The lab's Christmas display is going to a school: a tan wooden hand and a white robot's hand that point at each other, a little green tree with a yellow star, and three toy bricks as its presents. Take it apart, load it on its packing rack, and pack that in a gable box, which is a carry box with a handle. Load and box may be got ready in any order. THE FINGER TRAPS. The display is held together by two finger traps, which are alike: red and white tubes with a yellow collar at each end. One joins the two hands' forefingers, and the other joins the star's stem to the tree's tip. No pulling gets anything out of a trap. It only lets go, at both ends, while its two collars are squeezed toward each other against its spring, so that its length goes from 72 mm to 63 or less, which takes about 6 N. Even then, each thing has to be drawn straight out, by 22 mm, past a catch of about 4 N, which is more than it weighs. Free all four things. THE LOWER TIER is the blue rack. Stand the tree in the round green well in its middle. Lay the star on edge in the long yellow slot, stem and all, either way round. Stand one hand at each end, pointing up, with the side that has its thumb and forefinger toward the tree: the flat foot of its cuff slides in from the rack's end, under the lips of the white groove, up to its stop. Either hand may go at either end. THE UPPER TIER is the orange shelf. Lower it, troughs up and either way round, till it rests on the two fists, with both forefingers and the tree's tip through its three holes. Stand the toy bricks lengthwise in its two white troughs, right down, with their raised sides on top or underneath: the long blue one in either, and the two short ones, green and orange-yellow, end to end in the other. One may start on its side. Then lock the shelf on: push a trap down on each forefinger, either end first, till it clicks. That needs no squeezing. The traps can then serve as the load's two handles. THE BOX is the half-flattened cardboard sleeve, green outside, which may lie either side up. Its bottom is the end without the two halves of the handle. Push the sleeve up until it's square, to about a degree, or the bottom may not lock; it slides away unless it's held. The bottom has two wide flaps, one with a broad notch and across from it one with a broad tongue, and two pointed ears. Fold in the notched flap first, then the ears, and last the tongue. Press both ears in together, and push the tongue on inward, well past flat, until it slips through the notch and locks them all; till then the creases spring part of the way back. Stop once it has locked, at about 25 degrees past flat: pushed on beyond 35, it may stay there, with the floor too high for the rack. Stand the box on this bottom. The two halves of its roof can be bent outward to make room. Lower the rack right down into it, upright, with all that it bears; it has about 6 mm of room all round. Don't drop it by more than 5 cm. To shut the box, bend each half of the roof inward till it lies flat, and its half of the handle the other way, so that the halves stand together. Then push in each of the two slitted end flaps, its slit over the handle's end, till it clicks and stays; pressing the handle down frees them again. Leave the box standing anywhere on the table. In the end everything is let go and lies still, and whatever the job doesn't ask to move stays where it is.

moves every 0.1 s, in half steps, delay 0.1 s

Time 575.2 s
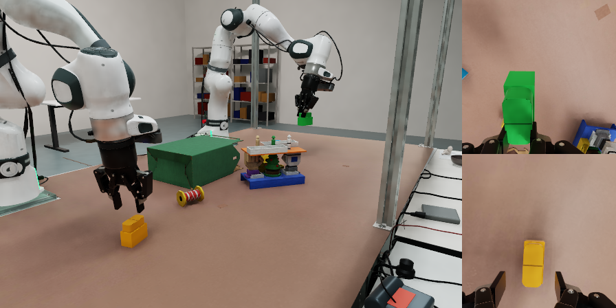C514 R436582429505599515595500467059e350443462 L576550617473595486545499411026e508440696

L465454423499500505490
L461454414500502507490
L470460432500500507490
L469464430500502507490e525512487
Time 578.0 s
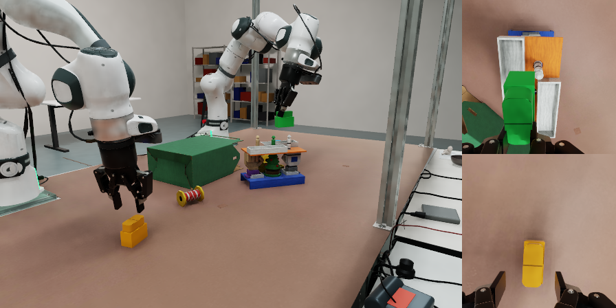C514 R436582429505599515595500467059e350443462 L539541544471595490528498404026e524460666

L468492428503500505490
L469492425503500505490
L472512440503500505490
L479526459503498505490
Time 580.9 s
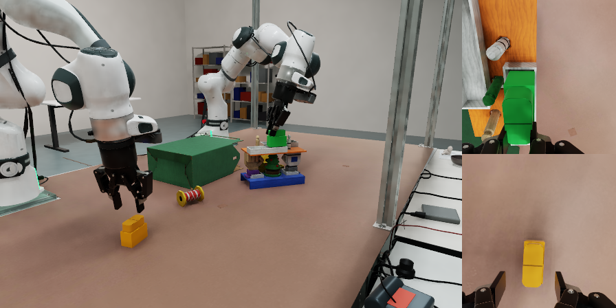C514 R436582429505599515595500467059e350443462 L531556531469595491527500404026e525472653

L494488506
L494488506
L494488506
L494488506
L494490506
L496492505
L495496503
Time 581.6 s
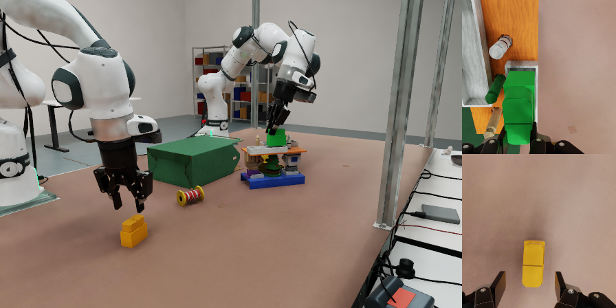C514 R436582429505599515595500467059e350443462 L531555532468594491527500404026e525471654

L496498500
L495498499
L496498498
L496498498
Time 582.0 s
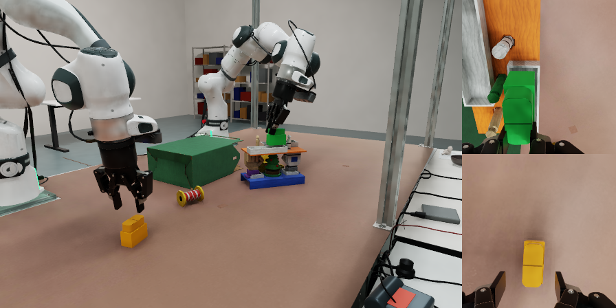C514 R436582429505599515595500467059e350443462 L530555532468594491527500404026e525471654

L495502496
L495506496500500500490
L495512496
L497516495
L497518495
L500520496
L502524496
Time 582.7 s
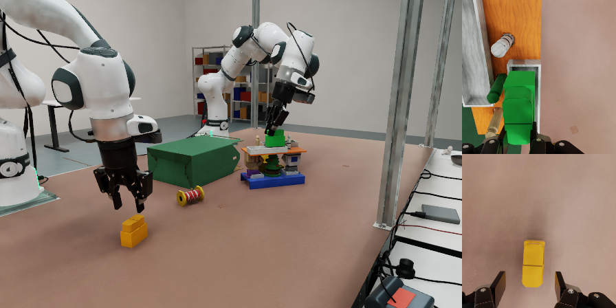C514 R436582429505599515595500467059e350443462 L529556532468594491527500404026e525471654

L504524495
L505528497
L500500500
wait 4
L502500499
L502500496
L506502494502500499490
L507502493
L507508493
L507514493
L507516493
L507520493
L506526494
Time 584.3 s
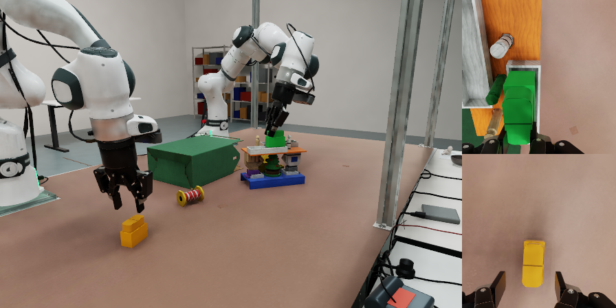C514 R436582429505599515595500467059e350443462 L530557532468594490527499404026e525471654

L505526492
L507530493
L507532493
L509530492
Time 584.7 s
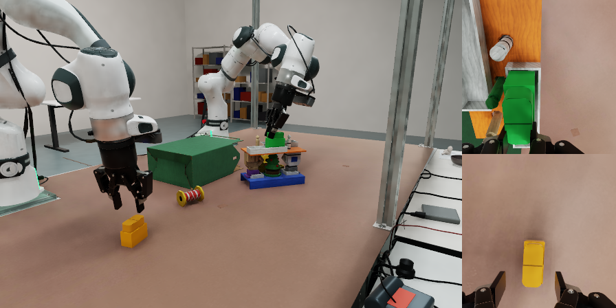C514 R436582429505599515595500467059e350443462 L530559533467594491527500404026e525471654

L506524491
L506518491
L506516491
L506514491
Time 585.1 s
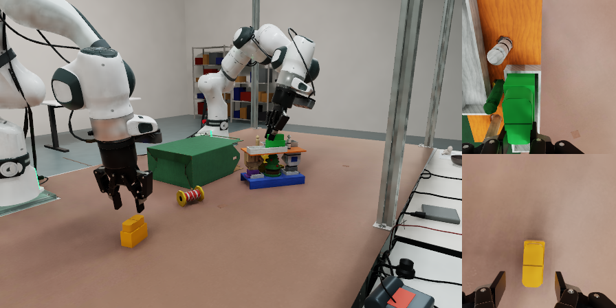C514 R436582429505599515595500467059e350443462 L530560533467594491528500404026e526472654

L506514491
L506514491
L505512492
L504506491
L503504493
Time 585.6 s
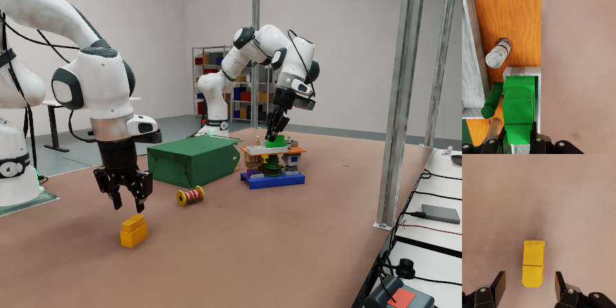C514 R436582429505599515595500467059e350443462 L530561532468594491527500404026e526473653

L505504492
L505504492
R501522502500502500500 L502504496
R503544505500504500500 L501502497
R503558505500506500500 L501502497501498497514
R505564504500508500500 L501502497501498497513
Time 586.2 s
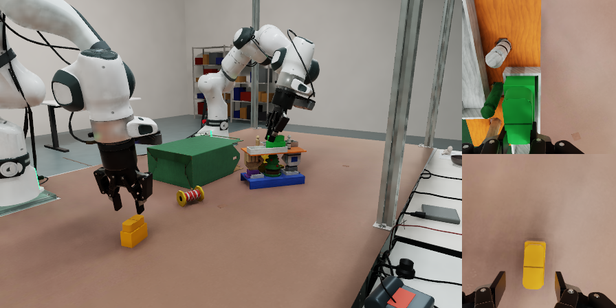C514 R436584430505599515594500467059e350444461 L530561532468594491527500404026e526473653

R507556503500506500500 L501502497501498497513
R507542500 L501502497502498499507
R508528498 L510472501
R509516495 L521444504
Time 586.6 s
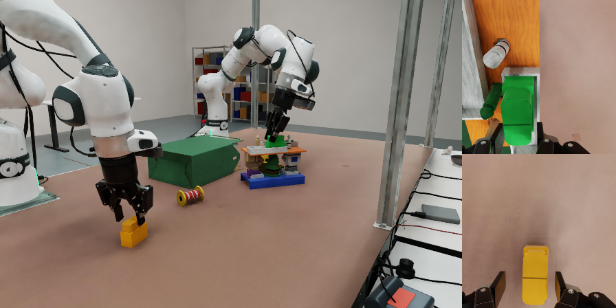C514 R436592431505598517594501465059e352447457 L530562532468594491527500404039e526473653

R509510495 L529416508
R509508495 L521424511
R507508493 L520422532503498501521
R507508493 L518424552502496503521
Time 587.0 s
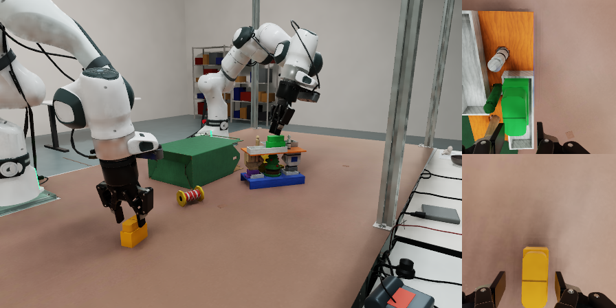C514 R436592431505598517594501465059e353447456 L535554532470595490528499404039e525471654

R507508493 L511438557502496503520
R507508493 L506456579501494506507
R507508493 L497476598502492508500
R507508496 L494488614501490509500
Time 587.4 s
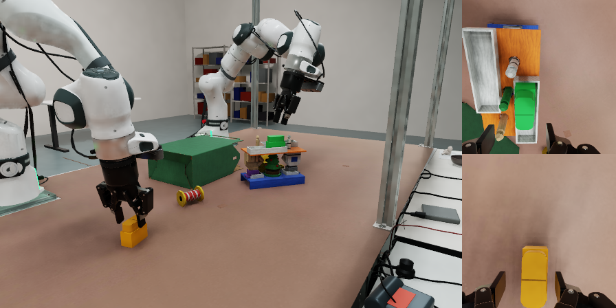C514 R436593431505599516594501465059e353447456 L539547537471595489530498405060e525466659

R505506497497502499460 L495494622500488507500
R503502498499502498460 L497496626500486504500
R502500499500502500460 L496496627499486503500e434406592
R499498498500500500460 L491494597500490500500e439426565
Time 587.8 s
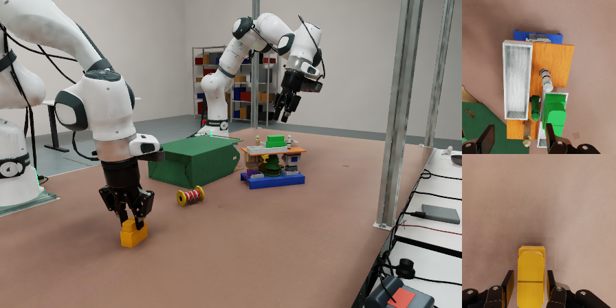C514 R437594430506599515593500464036e354448456 L541547551468594487536499407060e524457670

R496494500500500500469 L492494594500490500500
R496494500500500500469 L493494596500488500500
R496494500500500500469 L495494604498486501500
R496494500 L497494584498488501500
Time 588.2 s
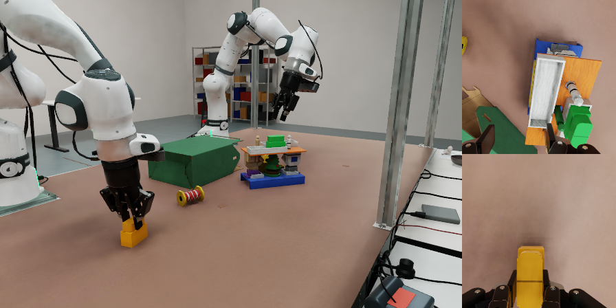C514 R437593430506599515593500464030e354448456 L541548563468593485540499408060e518449679

R496494500 L500496589499488498500
R496494500 L500496592500488500500
R496494500 L499496602498486501500
R496494500 L504500610497484499500
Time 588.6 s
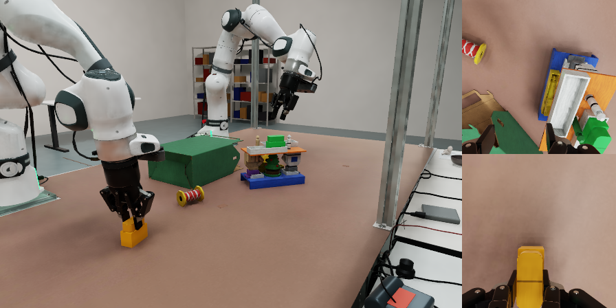C514 R437593430506599515593500464030e354448456 L543548574467593483544499410060e511443685

R496494500 L506502613499482498500
R496494500 L507504615500480496500
R497468502 L508504612500480496500
R500444504 L507506611500478496500
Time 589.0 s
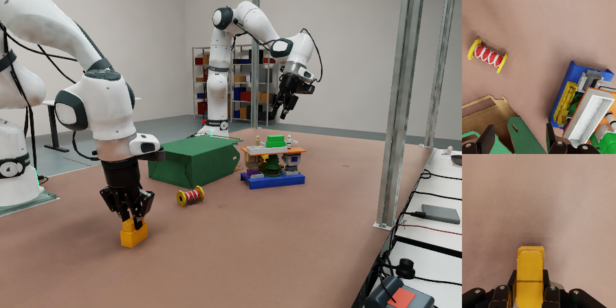C514 R437593430506599515593500464030e354447456 L545550589466592479550499414060e499439688

R501422509501502502490 L509506611498478497500
R516422530503508501490 L508506610499478498500
R531428547503512501490 L510506609497478499500
R544442560504516502490 L508506605498478501500
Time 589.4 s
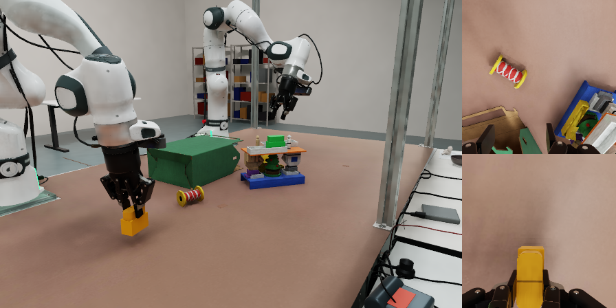C514 R439584430507599513592499462030e351444461 L547553604469592476558498419060e487436689

R553454571505520501490 L505506605497478502500
R563460576505522501490 L503506601497478502500
R569462578505524501490 L504506598495476503500
R549472557505518501490 L498500569494482501500
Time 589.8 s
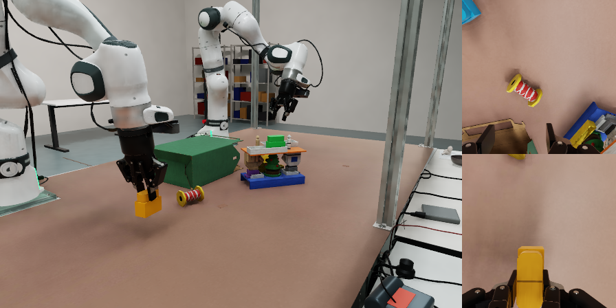C514 R446577439508599511589498454030e351442467 L550556619471592473566499425060e480436690

R551470556505518501490 L500500568494482501500
R551468556505520501490 L501502570494480501500
R560464564505522501490 L503506582495476503500
R547470553505516501490 L501502563494482501500e464500506
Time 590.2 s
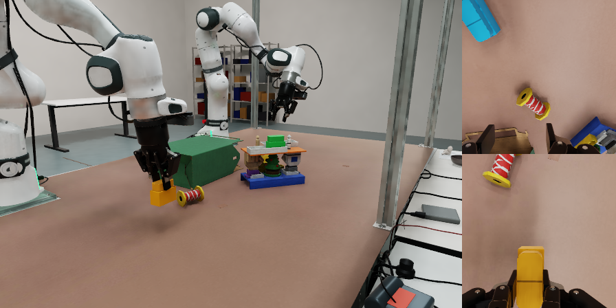C514 R454573446510599511584498445030e353442469 L552559630472591470572499431060e477436690

R551470556505516501490 L503504566494480501500e469500507
R552470558504518502490 L506506567492478502500
R560468564505522504490 L508512575491476501500
R547476551505516504490 L505506553493480500500
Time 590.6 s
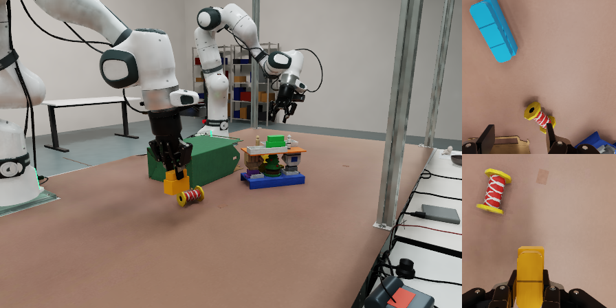C514 R461569454511599511578498438030e355442471 L554562641472590466578501437060e476435692

R550476551504514502490 L508508559493478500500
R555478551502516503490 L510510562493476500500
R563476557502520503490 L514514576492474498500
R550486544502514503490 L509508558492480498500
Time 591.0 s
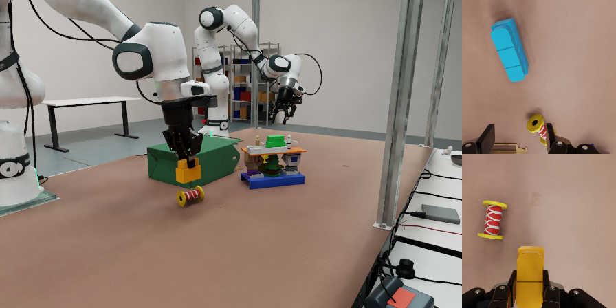C514 R468564463513599511573498431030e356442474 L556565651474589463583501445060e477435693

R554488547502514503490 L510510559492478498500
R557490547503516505490 L514512562493476500500
R567488555503518505475 L516518572493472500500
R554494542503512505475 L512512554493478500500
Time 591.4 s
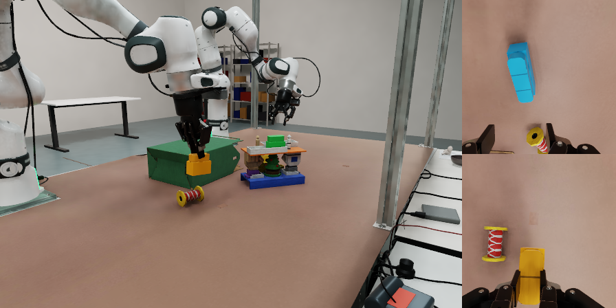C514 R475559471514599510566498425024e358442475 L558568662478589460588501453060e478435694

R556494546502512503475 L511520549491480501500
R558494549500514504490 L513528544491480501500
R565490556500518504490 L515536547491478501500
R571486567501518506490 L507552524491482501500
